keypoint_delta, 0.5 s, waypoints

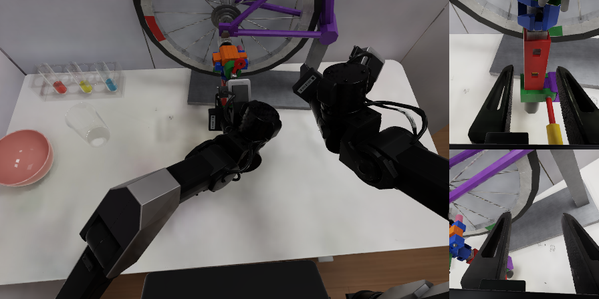R 178 443 367, 0 37 93, 82 53 -21, 45. L 7 537 378, -16 31 94, 99 10 14, 42. Camera 696, 0 91 42, 100 0 0

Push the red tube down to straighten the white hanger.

R500500500496498501504502499 L497509521495497501504500501
